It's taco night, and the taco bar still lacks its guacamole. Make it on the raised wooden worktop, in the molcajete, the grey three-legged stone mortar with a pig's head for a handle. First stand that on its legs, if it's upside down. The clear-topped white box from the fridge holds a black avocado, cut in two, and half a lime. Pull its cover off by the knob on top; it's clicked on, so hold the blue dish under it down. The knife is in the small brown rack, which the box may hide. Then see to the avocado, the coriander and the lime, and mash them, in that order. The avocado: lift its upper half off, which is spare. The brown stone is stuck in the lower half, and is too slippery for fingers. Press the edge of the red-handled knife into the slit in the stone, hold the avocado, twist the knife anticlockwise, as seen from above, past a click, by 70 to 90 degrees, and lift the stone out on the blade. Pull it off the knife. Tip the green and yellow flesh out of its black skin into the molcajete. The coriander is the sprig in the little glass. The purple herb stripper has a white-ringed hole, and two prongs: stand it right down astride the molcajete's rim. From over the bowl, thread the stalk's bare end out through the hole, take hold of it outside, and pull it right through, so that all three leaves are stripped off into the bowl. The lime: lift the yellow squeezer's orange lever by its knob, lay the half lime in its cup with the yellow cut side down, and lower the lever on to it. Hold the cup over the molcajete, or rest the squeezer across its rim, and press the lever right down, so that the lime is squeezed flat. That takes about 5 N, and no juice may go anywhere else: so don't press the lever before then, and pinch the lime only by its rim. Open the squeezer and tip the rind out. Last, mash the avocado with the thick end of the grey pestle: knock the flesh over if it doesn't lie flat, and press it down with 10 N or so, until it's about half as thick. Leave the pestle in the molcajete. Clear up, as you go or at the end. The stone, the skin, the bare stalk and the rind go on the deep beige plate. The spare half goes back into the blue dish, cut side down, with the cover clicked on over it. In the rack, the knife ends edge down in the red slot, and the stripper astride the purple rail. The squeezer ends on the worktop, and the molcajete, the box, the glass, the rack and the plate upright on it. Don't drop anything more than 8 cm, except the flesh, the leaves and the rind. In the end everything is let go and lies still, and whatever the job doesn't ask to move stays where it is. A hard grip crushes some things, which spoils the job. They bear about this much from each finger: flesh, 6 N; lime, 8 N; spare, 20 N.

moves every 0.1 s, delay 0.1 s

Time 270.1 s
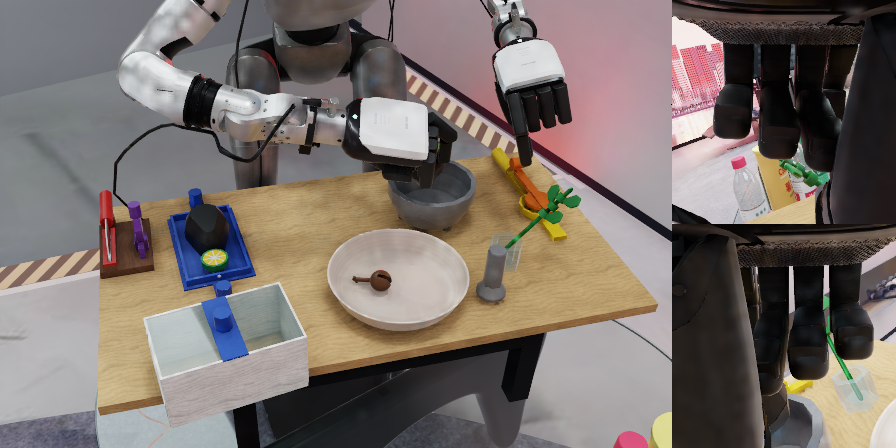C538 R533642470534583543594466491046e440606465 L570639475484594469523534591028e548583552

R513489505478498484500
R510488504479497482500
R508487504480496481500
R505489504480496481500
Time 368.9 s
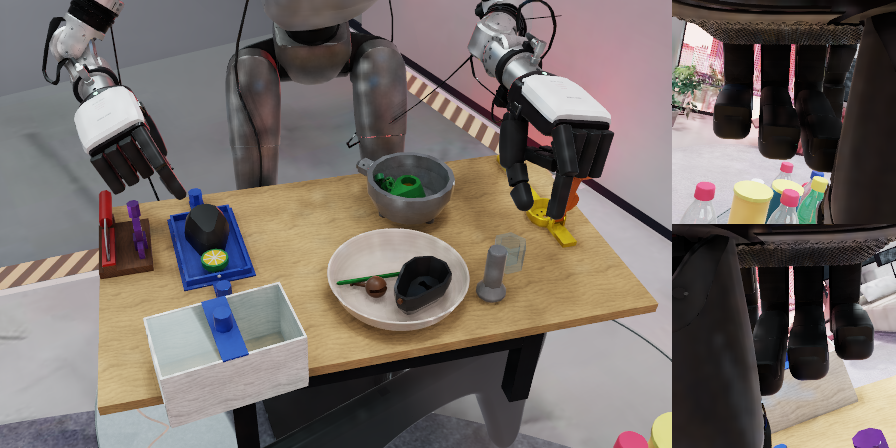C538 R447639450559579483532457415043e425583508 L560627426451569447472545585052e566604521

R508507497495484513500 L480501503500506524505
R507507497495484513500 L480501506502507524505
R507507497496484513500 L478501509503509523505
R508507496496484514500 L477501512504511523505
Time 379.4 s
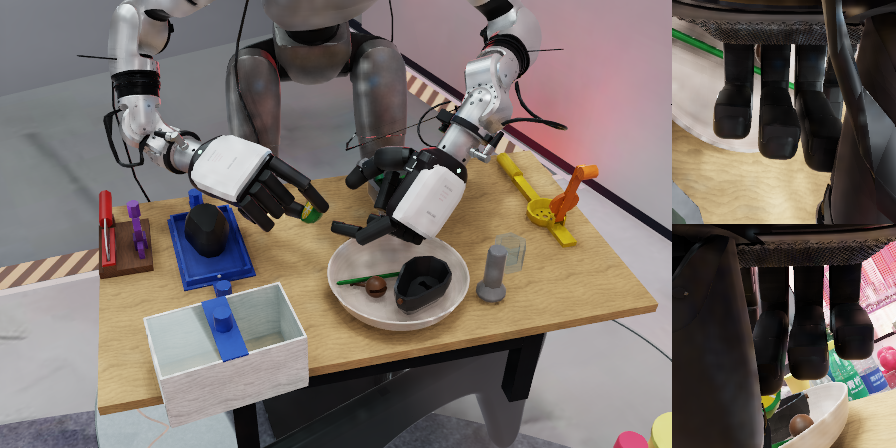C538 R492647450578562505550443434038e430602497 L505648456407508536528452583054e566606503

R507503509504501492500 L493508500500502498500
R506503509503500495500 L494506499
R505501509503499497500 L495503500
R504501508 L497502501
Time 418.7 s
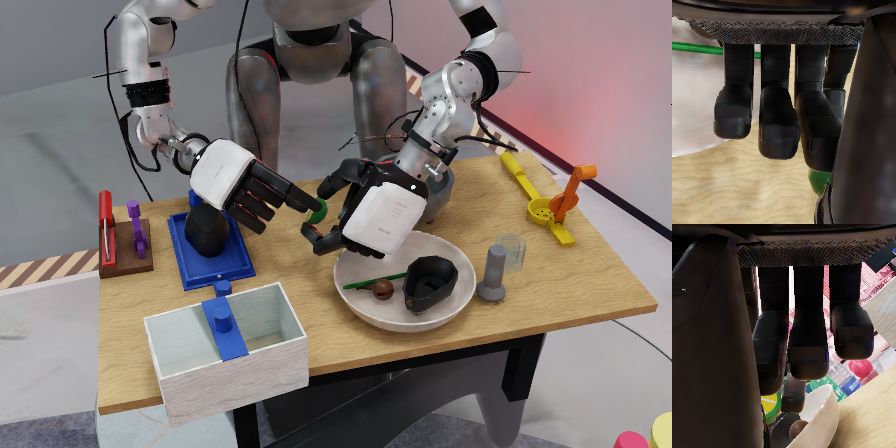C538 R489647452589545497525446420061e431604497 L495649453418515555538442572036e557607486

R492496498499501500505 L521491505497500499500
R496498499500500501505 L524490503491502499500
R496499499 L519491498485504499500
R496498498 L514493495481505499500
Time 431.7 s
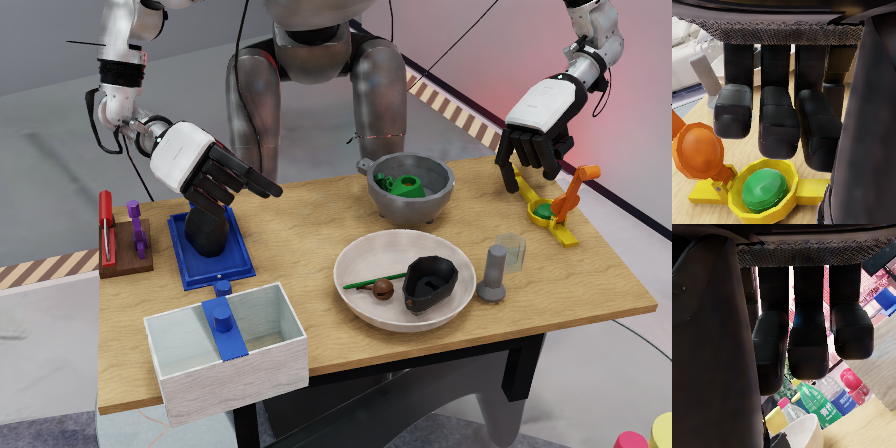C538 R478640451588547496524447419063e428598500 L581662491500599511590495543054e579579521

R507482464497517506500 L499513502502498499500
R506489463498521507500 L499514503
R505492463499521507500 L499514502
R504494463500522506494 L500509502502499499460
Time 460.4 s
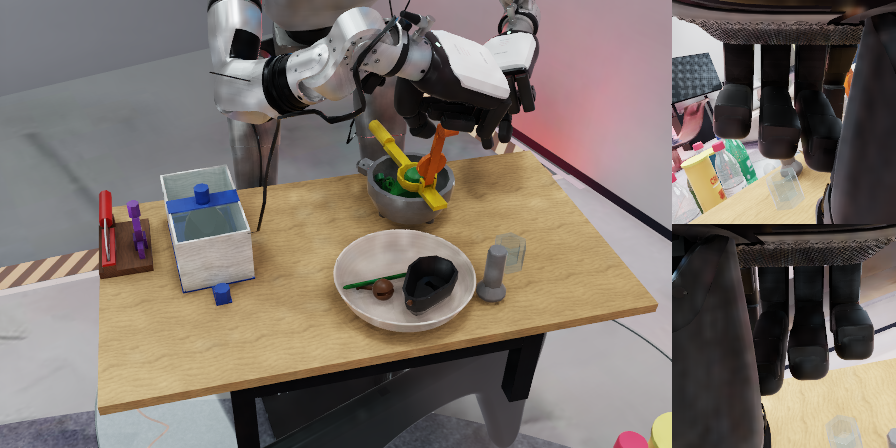C538 R538616455491591540594494533045e474599446 L564645496482595475555531577047e565571545

R501498499
hold
hold
hold
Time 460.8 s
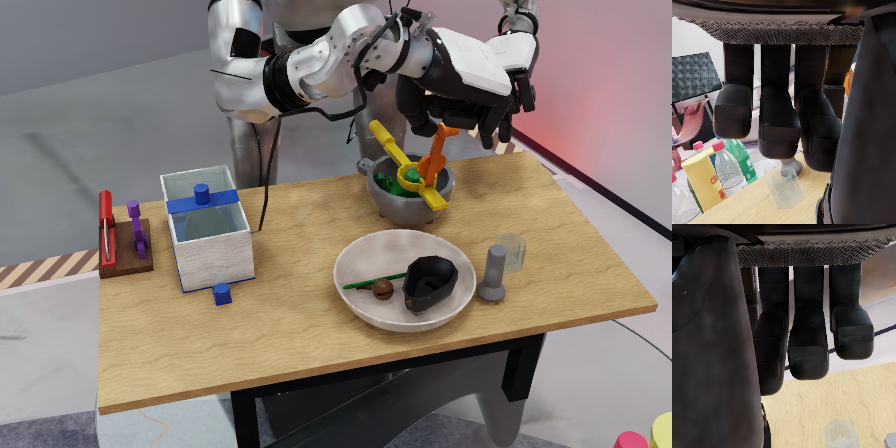C538 R539615455492591540594494533045e474599446 L564645496482595476555530577047e565571545

R500503502
R500507505
R500511506
R500512507
R500513507
R499513508
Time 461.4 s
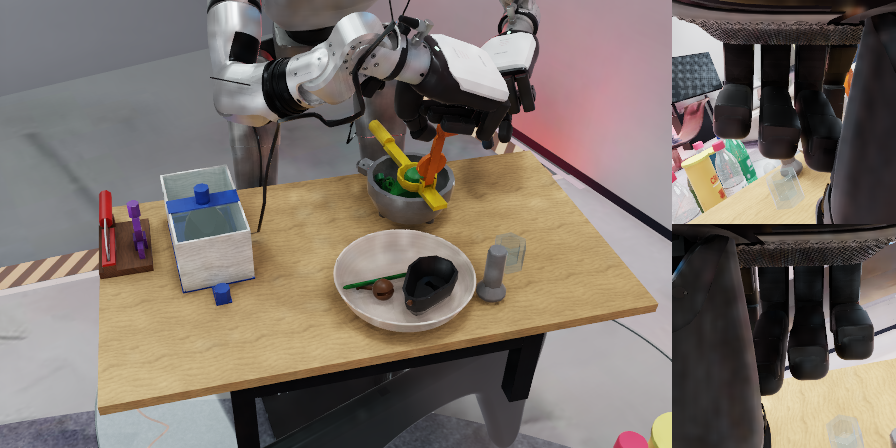C538 R539619457492591540594494533045e474602447 L564645496482595476555530577047e565571545

R499509506500500500495
R499505504500499500495
R500503501500500500495
R499503501500500501495
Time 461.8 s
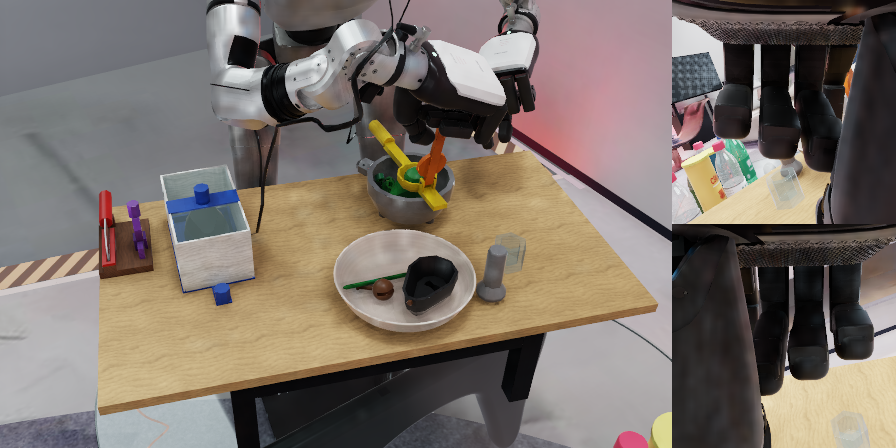C538 R538621458493591540594493533045e473603448 L564645496482595475555530577047e565571545

R499502501500500501495
R499503501500500501495
R499502501500500500495
R499501500500500500495
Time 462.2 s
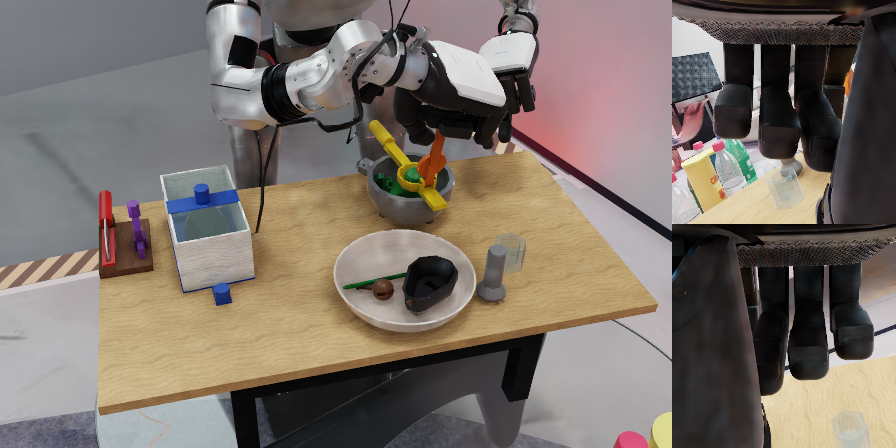C538 R538621459492591541594493533039e473603448 L564645496482595475555530577047e565571545

R500500500500500500495
R500500500500500500495
R500500500500500500495
R500500500500500500495
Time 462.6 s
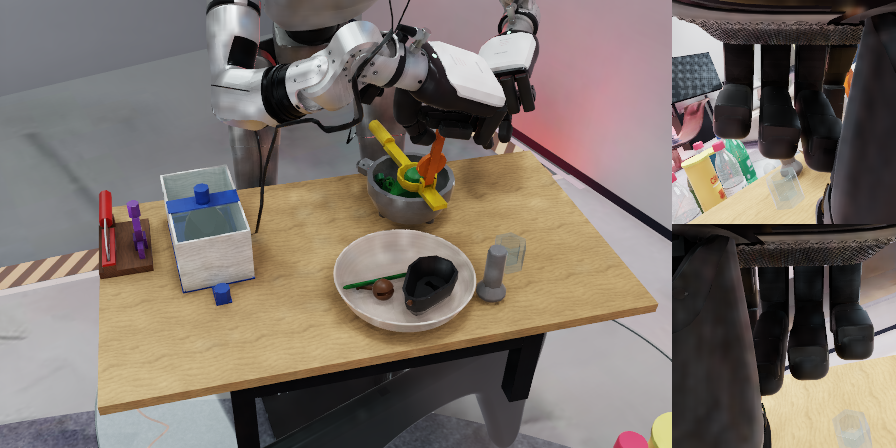C538 R538621459492591541594493533029e473603448 L564645496482595475555530577047e565571545

R500500500500500500495
R500500500500500500495
R500500500500500500495
hold
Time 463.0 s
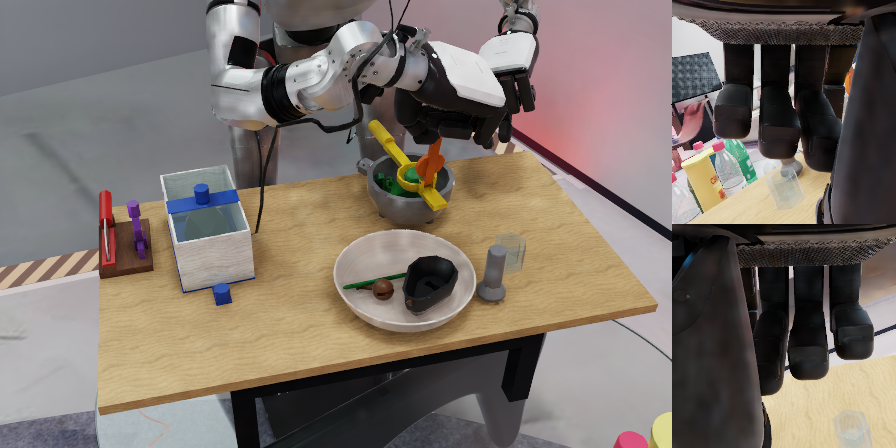C538 R538621459492591541594493533021e473603448 L564645496482595475555530577047e565571545

hold
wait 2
R497498510502500501500
R493496520504500501500
R489496529506500502500
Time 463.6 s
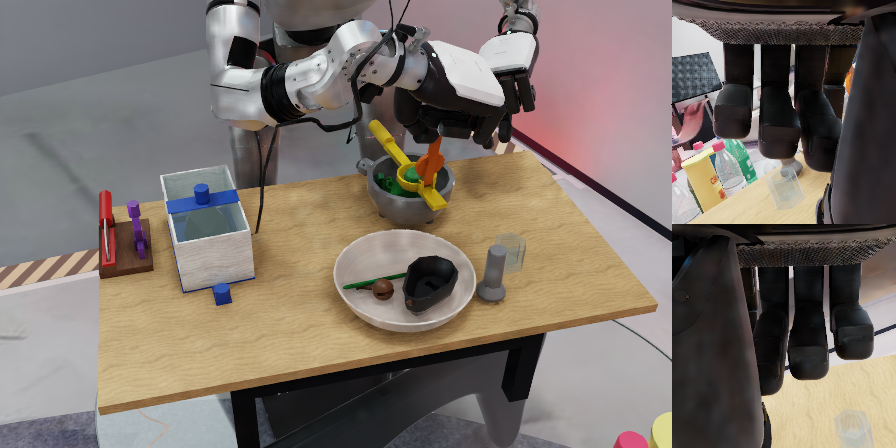C538 R538621460492591541594493533020e472604449 L564645496482595475555530577047e565571545

R486497533506499503500
R485502536506499503500e485510509
R484506538507500504500e483511511
R484512539507500504500
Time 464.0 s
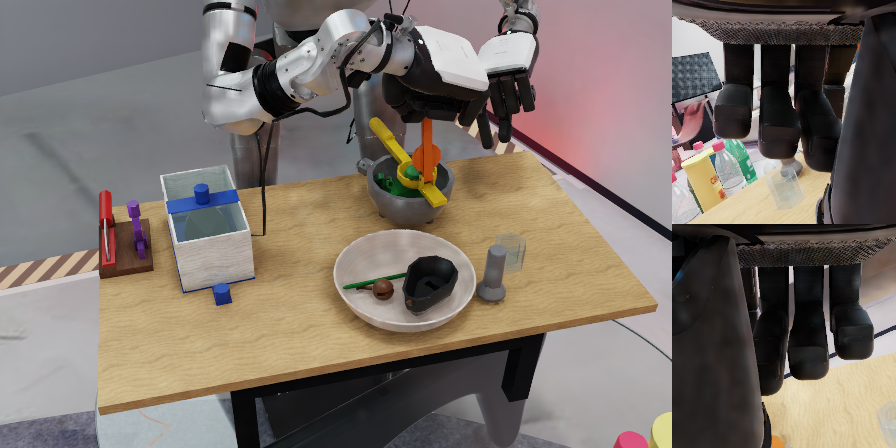C538 R534619471491587548594492532020e468608452 L564645496482595475555530577047e565571545

R484518537507500505500
R487521531506500504500
R489521525505500504500
R493517516503500503500
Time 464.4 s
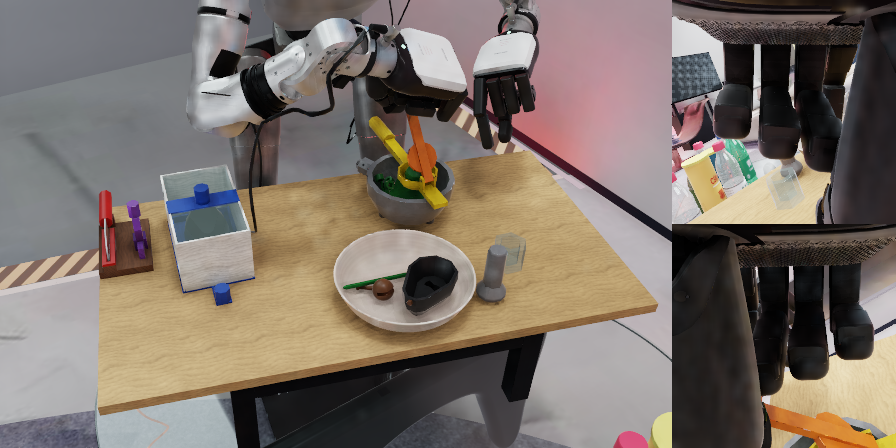C538 R529625485487581557595493532020e462613458 L564645496482595475555530577047e565571545

R494516513502500502500
R495515512502499502500
R495514512
R496510509
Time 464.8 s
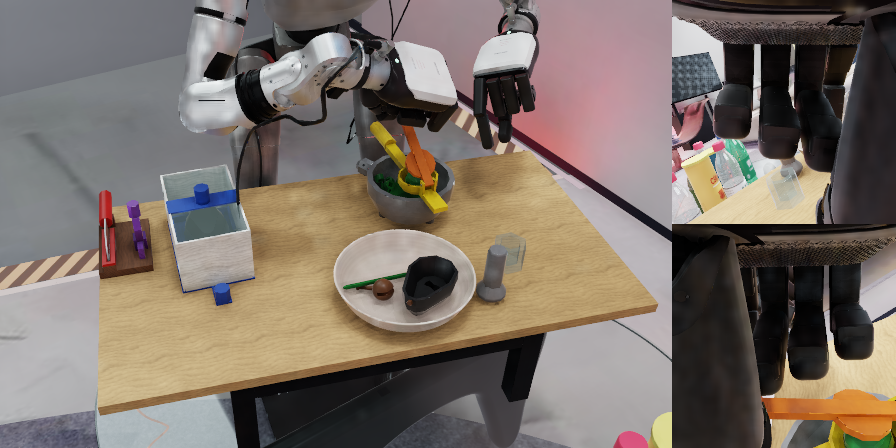C538 R527629488486580559595494531020e459614461 L564645496482595475555530577047e565571545

R496509508502500501500
R496509507
R496509508502499501500
R497509508
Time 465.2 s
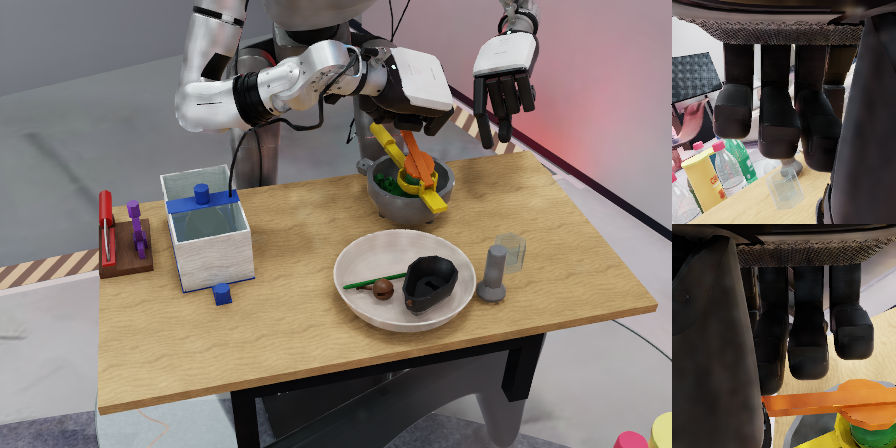C538 R526632490486579560595494531020e458615463 L564645496482595475555530577047e565571545

R496510508502499502500
R496509508502499502500
R497506506
R497504505
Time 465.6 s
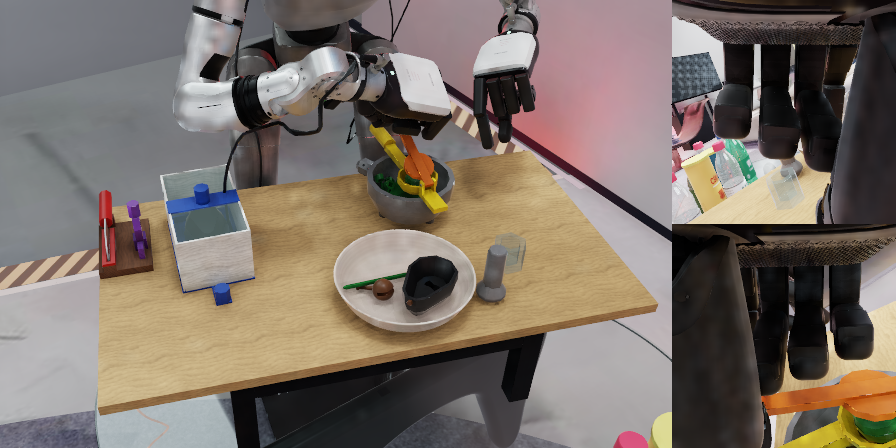C538 R526634491485578561595494531020e457615464 L564645496482595475555530577047e565571545

R498503505
R498503504
R498503504
R498502504
R498502504
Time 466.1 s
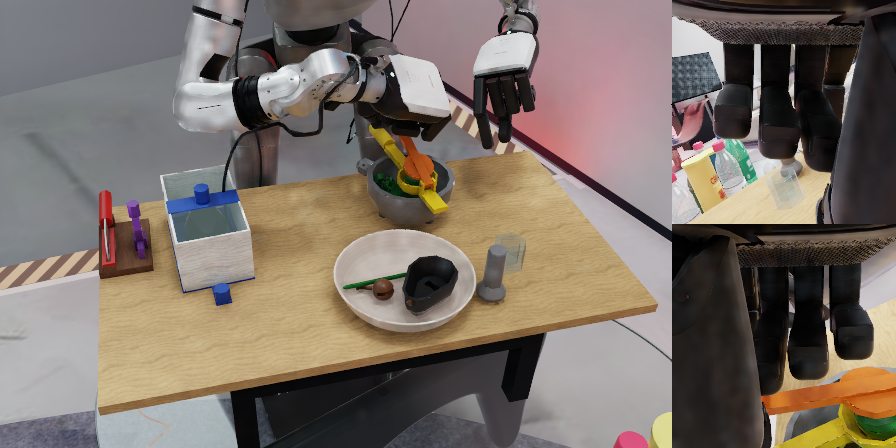C538 R526635491484578561595495531020e457616465 L564645496482595475555530577047e565571545

R499501503
R499500502
hold
hold
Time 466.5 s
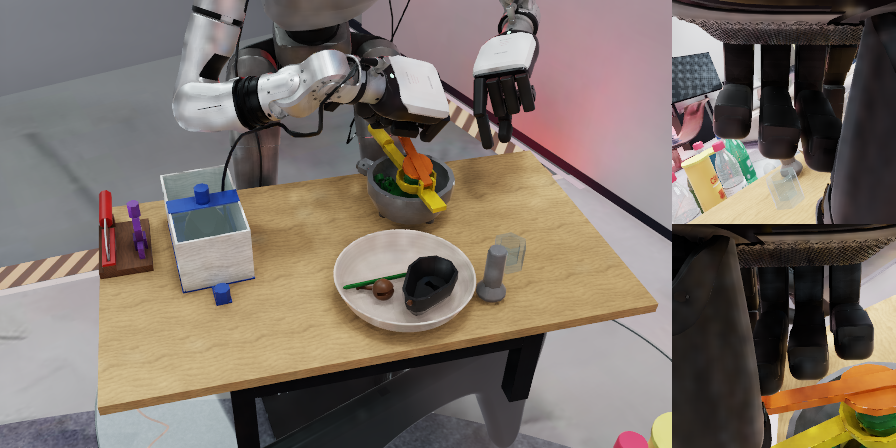C538 R525635492484577561595495531020e457616465 L564645496482595475555530577047e565571545

R499505503502500500500
R498510505
R498515505503500501500
R498518503
R497518502502501502500
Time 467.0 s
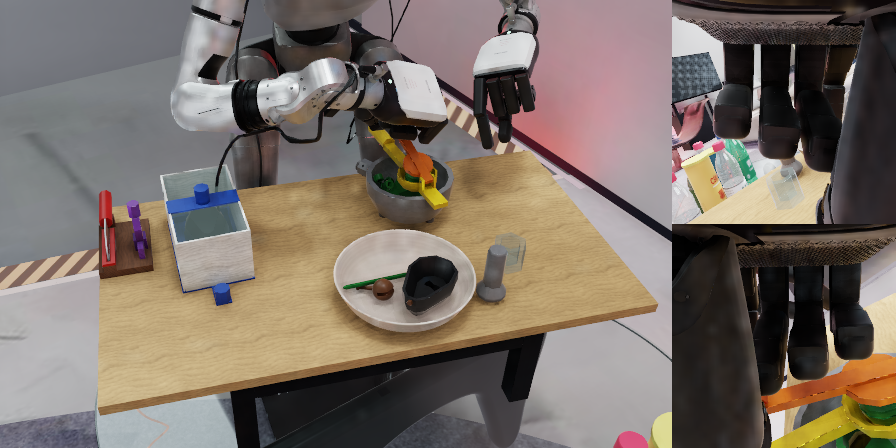C538 R525637494484575564595493532020e456616467 L564645496482595475555530577047e565571545

R497516501
R498511500
R498511499500501502500
R497512499501501503500
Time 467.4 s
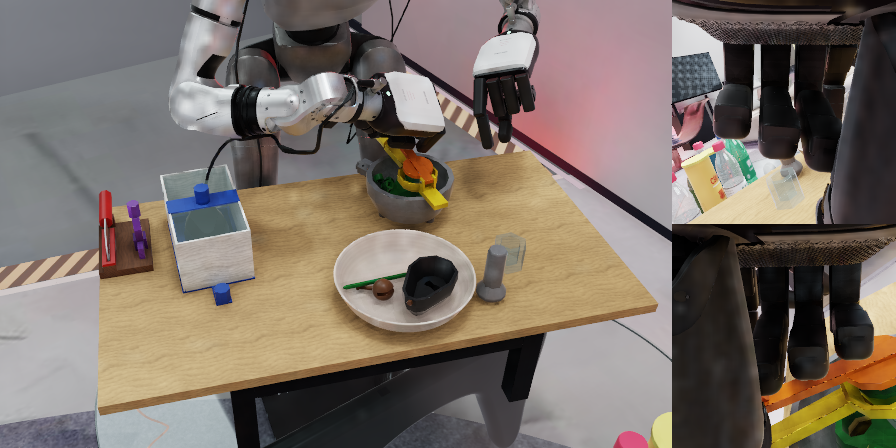C538 R525641495484574565595493532020e455617468 L564645496482595475555530577047e565571545

R497511499
R497512499
R497512499501500503500
R497512499
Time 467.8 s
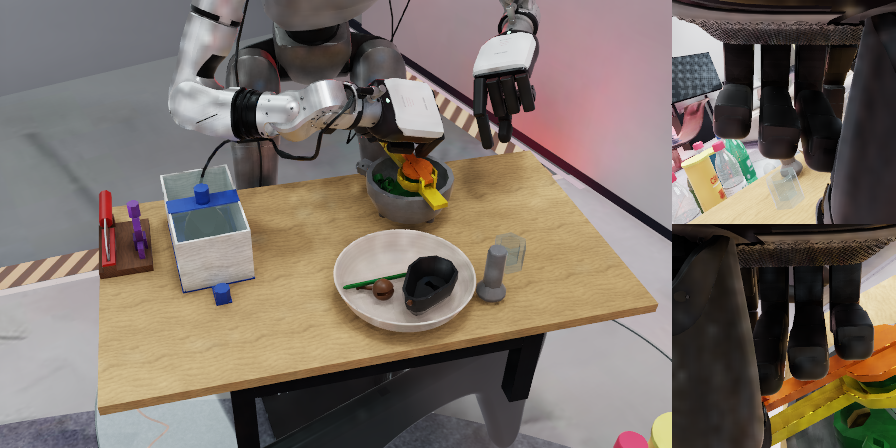C538 R524644496484573567595493531020e455617469 L564645496482595475555530577047e565571545

R497510499
R498506498
R498505498
R498504498
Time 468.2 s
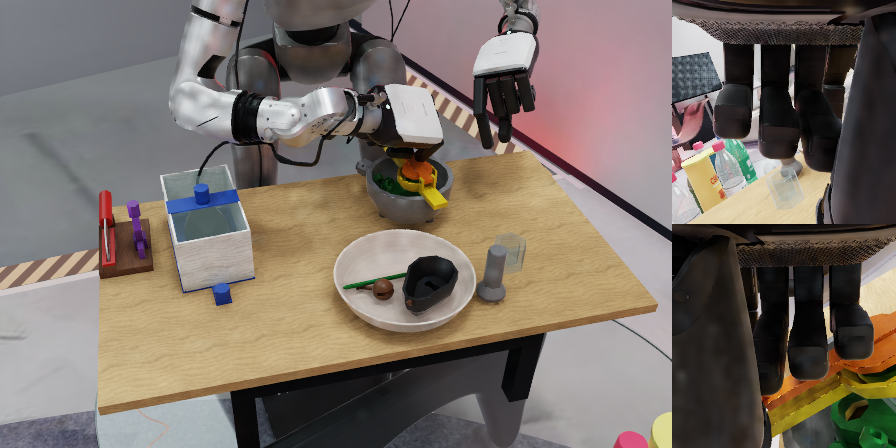C538 R524645496483572567595493531020e455617469 L564645496482595475555530577047e565571545

R498504498
R498504498
R498504498
R498503498
R498503498
R499502498
hold
R500498499
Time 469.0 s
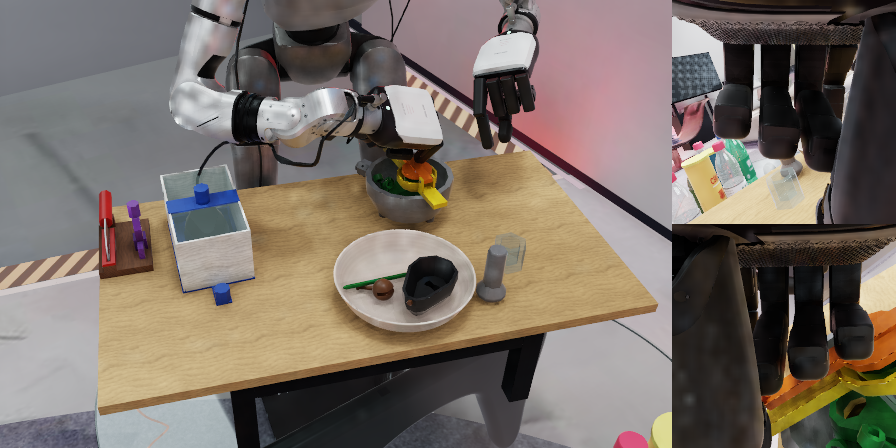C538 R524645496482572567595494532020e455617469 L564645496482595475555530577048e565571545

R500494498498501500500
R501491497
R502487497498500498500
R503480497498499497500
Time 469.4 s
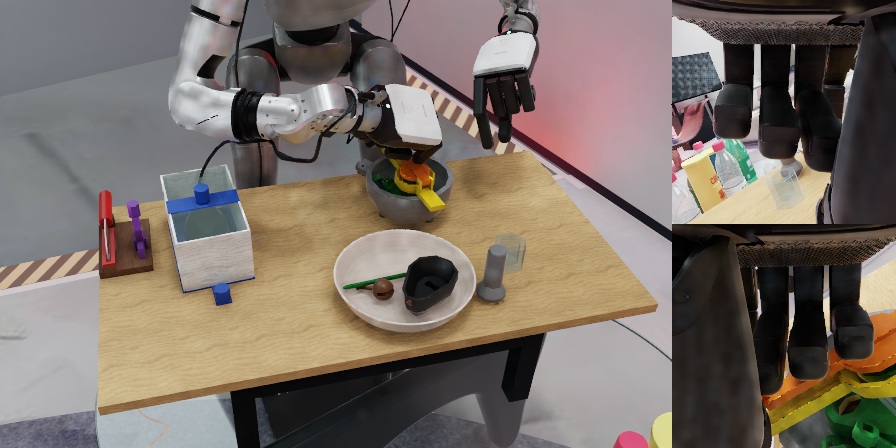C538 R524645495481573565595497531020e455617468 L564645496482595475555530577048e565571545

R504473496497499496500
R508466493496499494500
R509463490496500494500
R511461485495500494500
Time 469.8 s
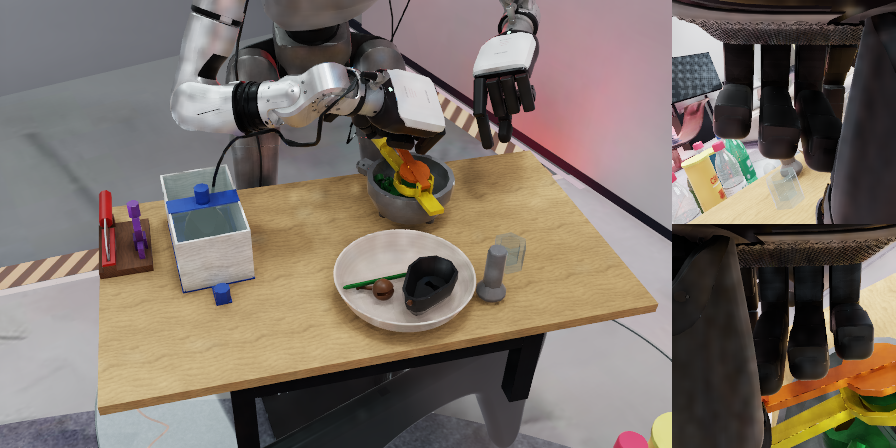C538 R524639491481577561595499531020e456616465 L564645496482595475555530577048e565571545

R512460482495500493500
R514463476495500493500
R515466473495499494500
R514474474496499494500
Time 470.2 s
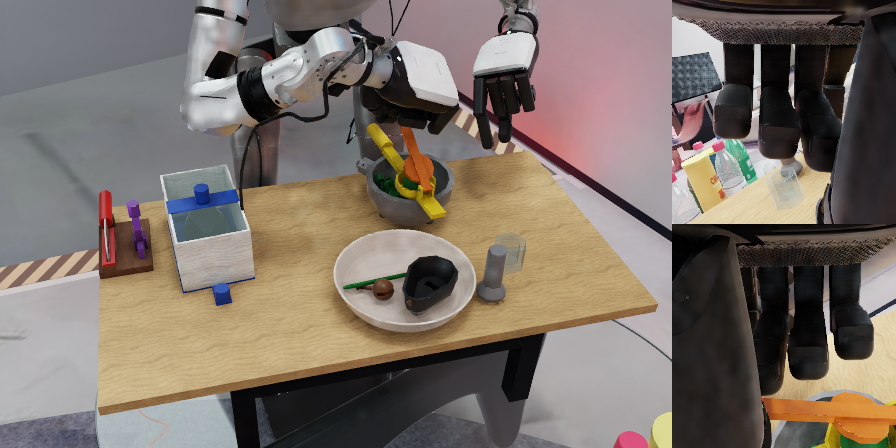C538 R528626482485583553595497532020e462612458 L564645496482595475555530577048e565571545

R512481479497500495500
R509487483498500496500
R508489489498500496500
R507490490499500496500
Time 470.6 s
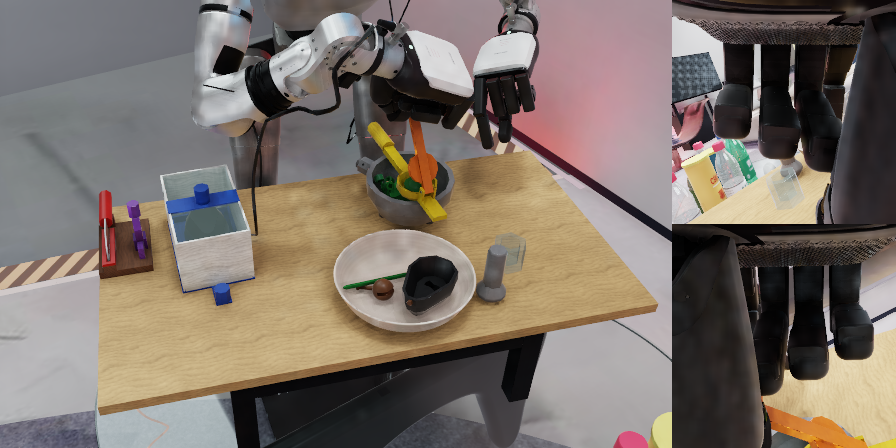C538 R531623476486585550595497532020e465609453 L564645496482595475555530577048e565571545

R507491491499500496500
R508490490499500496500
R507491491499500495500
R507490492499500495500
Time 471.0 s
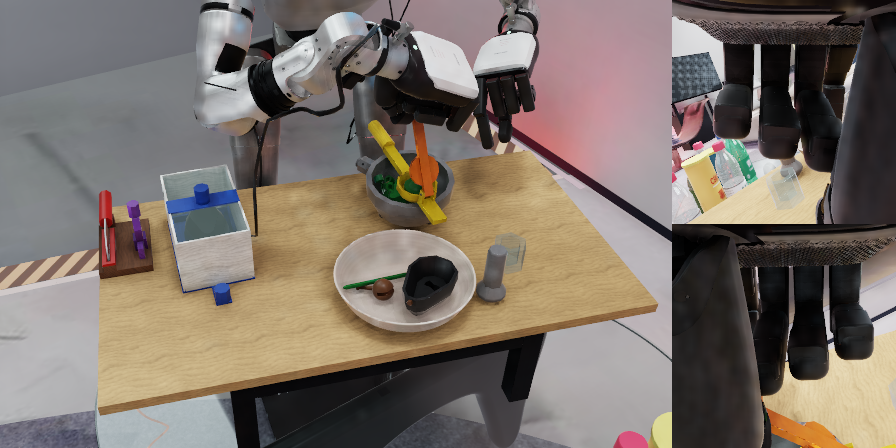C538 R532622473486586549595497532020e467608452 L564645496482595475555530577048e565571545

R507490492498500495500
R507490492498500495500
R506491495499500496500
R505492498500500496500
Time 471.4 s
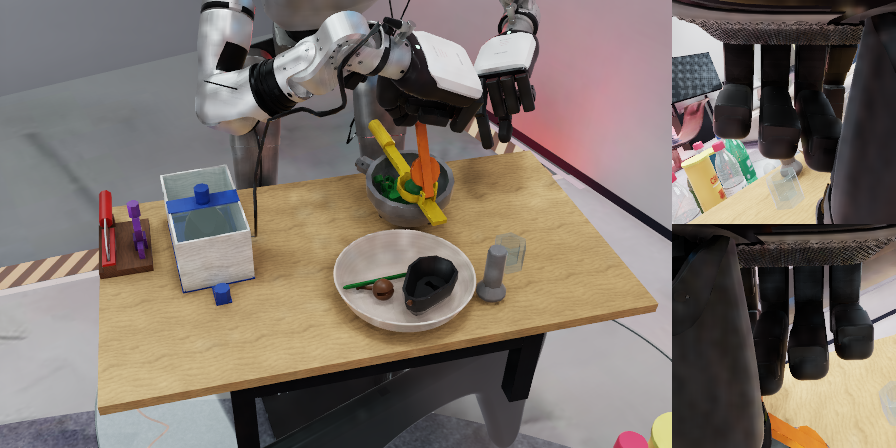C538 R533622471487587547595497532020e467607451 L564645496482595475555530577048e565571545

R505492499500500496500
R505492499500500496500
R505493499500500496500
R504494500500499497500
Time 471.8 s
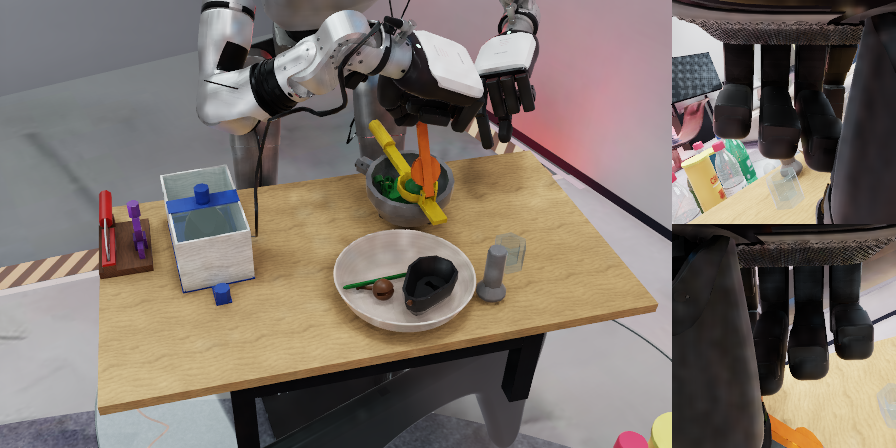C538 R533621471488587547595496532020e468607451 L564645496482595475555530577048e565571545

R503495500
R502497500
hold
hold
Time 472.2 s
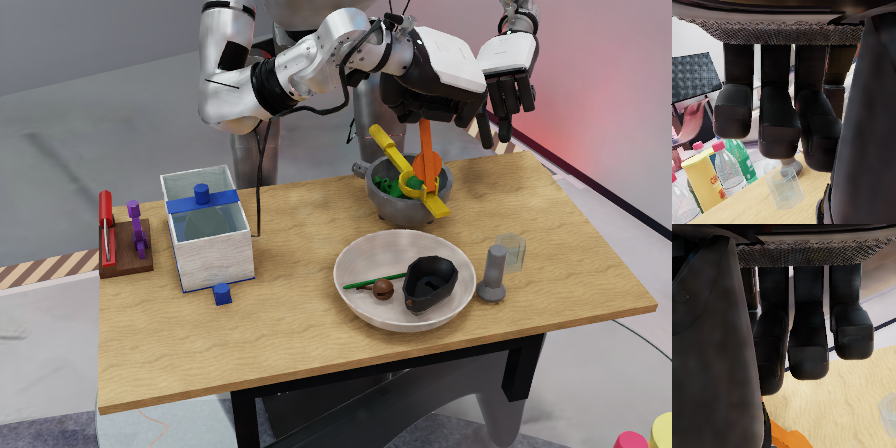C538 R534620470489588547594495533020e468606451 L564645496482595475555530577048e565571545

hold
R500500500
R500501501
R500501500500500500540
R500501500500500500540
R499502500500500500521
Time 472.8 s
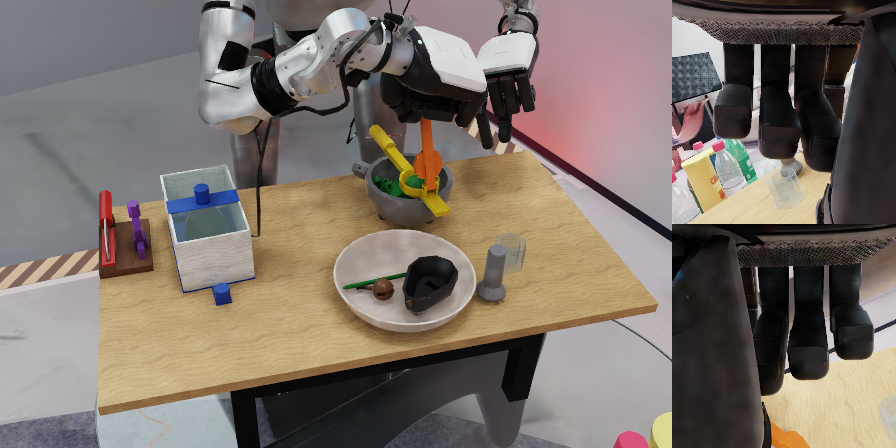C538 R534620470489588547594494533040e468606451 L564645496482595475555530577048e565571545

R499502500500500500508
R499501500500500500506
R500501500500501500505
R500501500500501500505
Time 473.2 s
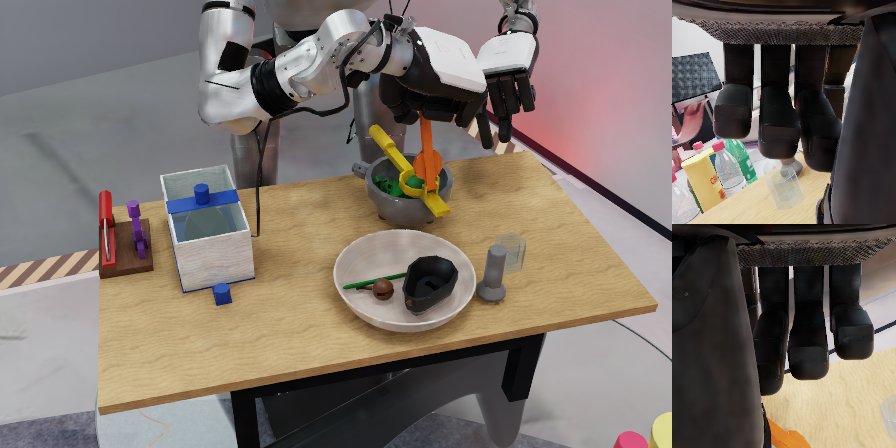C538 R534620471489588547594494533043e468606451 L564645496482595475555530577048e565571545

R499490496500501500505 L493501506501499499500
R499478492500500500505 L486501513503499499500
R486480486500505500505 L480501514504501499500
R474490481499511499505 L479501510504503499500
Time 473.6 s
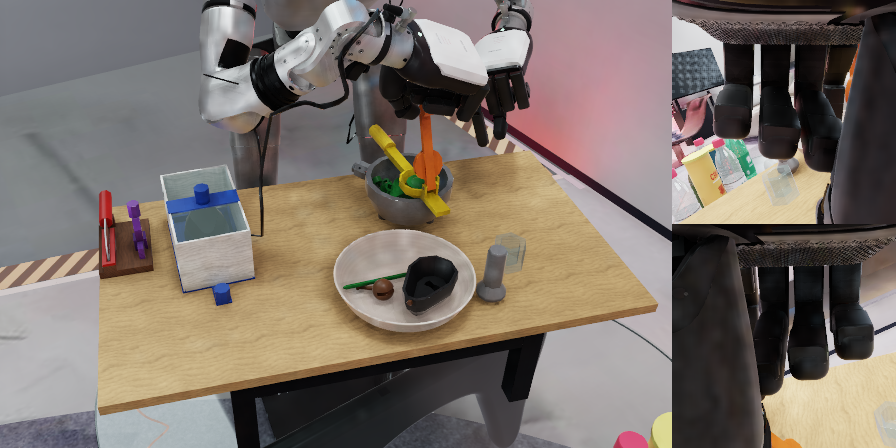C538 R534616469490588546595494532043e467605450 L562646499483596477555528579048e563570547

R471497482498512498505 L481501505503504499500
R471497483497512497505 L481501503502505499500
R470497481497513497505e458495514 L480502502502506500500e495498504
R469498480496513497505e457494517 L480502502502506500500
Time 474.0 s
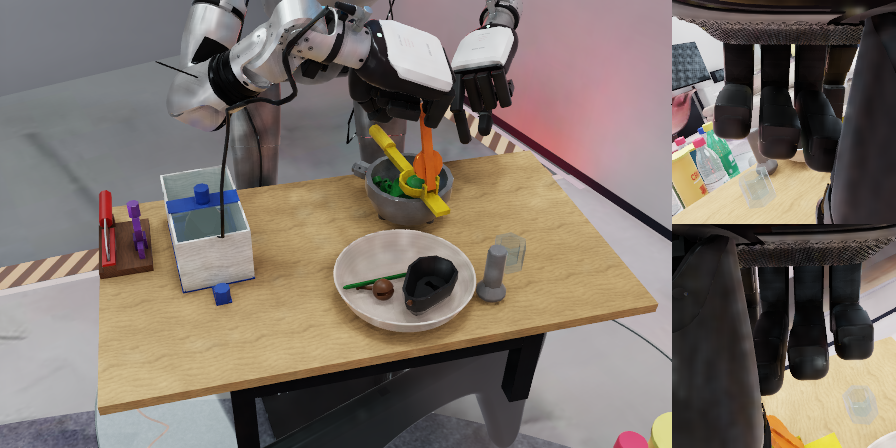C538 R523616462498589546598494517043e456605452 L556646501483597481558525577048e562568548

R469497480496513496505 L481501501503506500500
R469497480496513495505 L481501499503507500500
R469497478496513496505 L483500498502507500500
R469497477495514496505 L483500497501507500500
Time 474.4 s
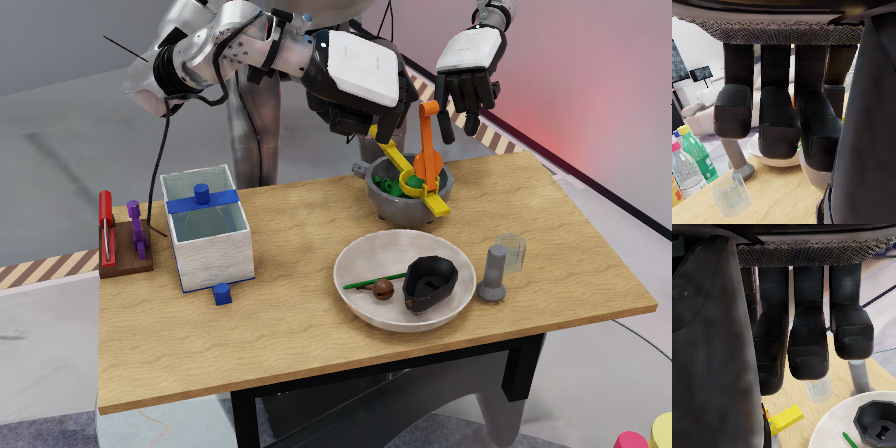C538 R511617455507590543600492501043e442604460 L551646501482597485564523574048e561567548

R467498476495515496505 L481501498502507500500
R468498478495514497505 L482501498502506500500
R467498478495514497505 L482500498502507500500
R465500480495515497505 L482500497502507501500
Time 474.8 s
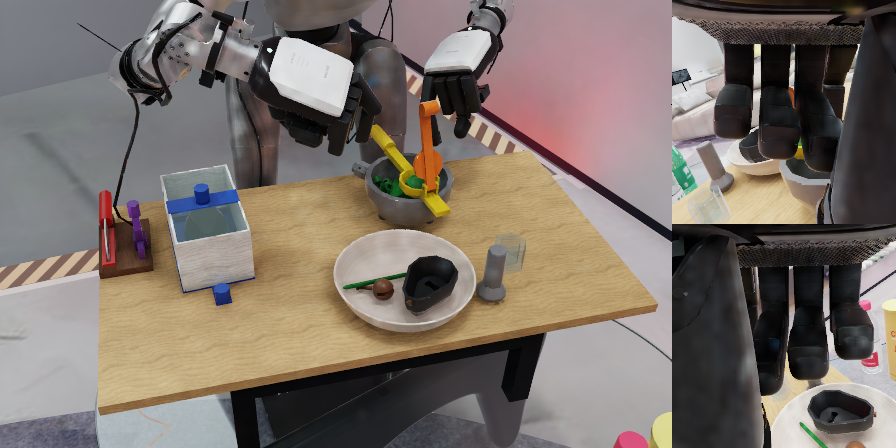C538 R499617447518591536598488483043e436605470 L545646500482598489570520569048e562567547

R466502483496514498505 L483500497501507501500
R465502484496514498505 L483500496501507501500
R463503484497515498505 L482500496501507501500
R466503487498514498505e492497521 L483499496501507501500
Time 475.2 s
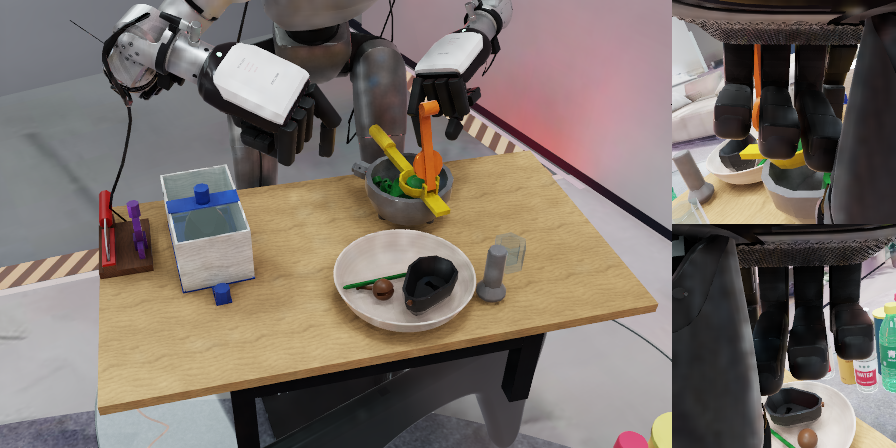C538 R487619441527592528592484466043e434606478 L541647498482598492575519563048e564566546

R465503487497514498505e491495520 L482499495501507501500e510500491
R464503486497514498505 L482499495501507501500e511501490
R467501486496513497505 L483499494501506501500
R466502487497514497505 L484499494501505501500
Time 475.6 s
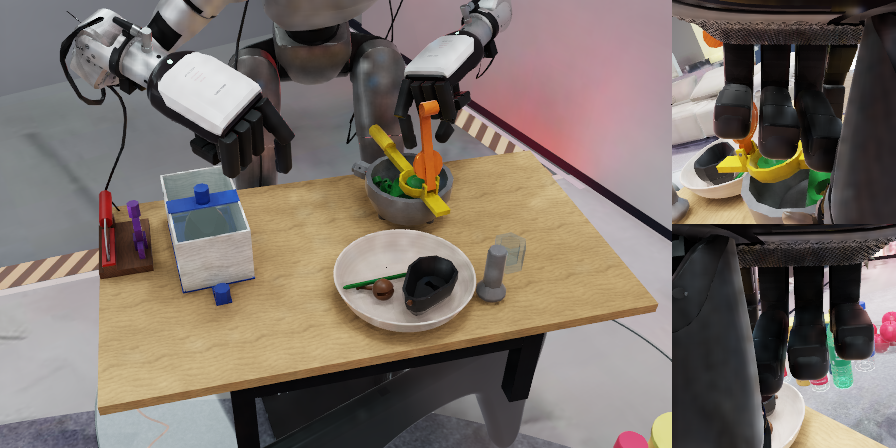C538 R475620436533592519585480450043e433606484 L537647497482598495580518557048e567567543

R463504488497515498505 L483498494501507501500
R466504489498513498505 L483498495501507501500
R464505488498514499505e495495507 L483498495500507501500
R465506489498514499505e495494506 L483498494500507501500
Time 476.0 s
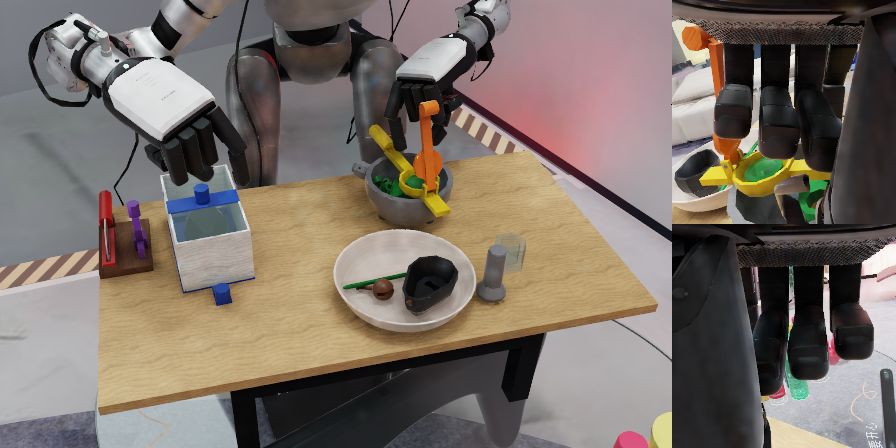C538 R464621431538592510574476438043e433607487 L534647495482598498584517552048e569567541

R466505489498513499505 L483498495501507501500e509504489
R478502492498508499505 L487498497501505501500e508502490
R481502494499506500505 L489498497500503501500
R483501495499506500505 L491498496500501502500
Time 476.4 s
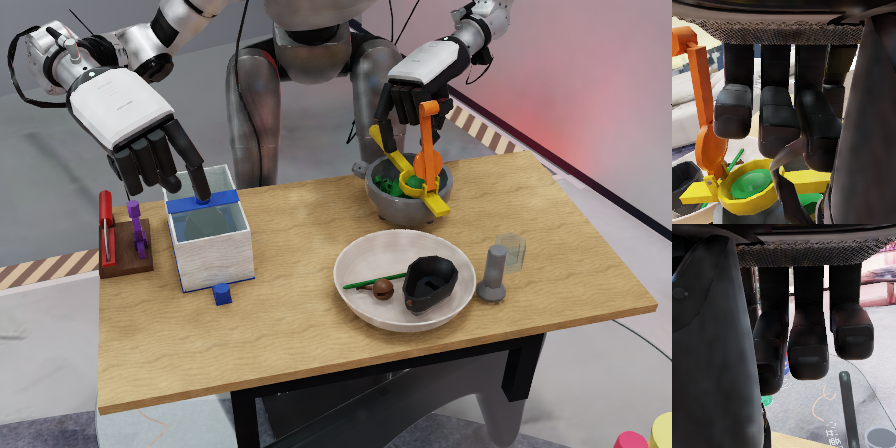C538 R455623428541591503565473429043e432606488 L531647494483598500587516546048e571568539

R483501495499506500505 L490497496500502502500
R486501496500505500505 L490497498500503502500
R488501497500504500505 L491497498
R489501498500503500505 L491498498500502501500
